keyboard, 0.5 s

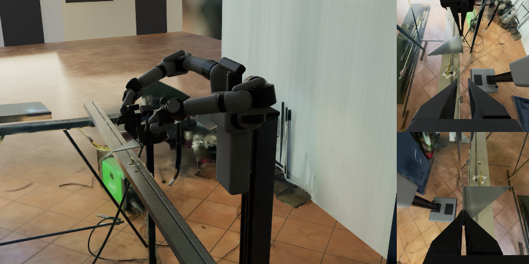R -257 674 1788, 33 70 -64, -90 3 -44, 3. L -188 635 1628, -26 71 65, 93 0 37, 22. Base. Camera 1817, 0 34 94, 100 0 0

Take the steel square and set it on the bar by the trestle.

R> d15 r6 s38 e3 x3
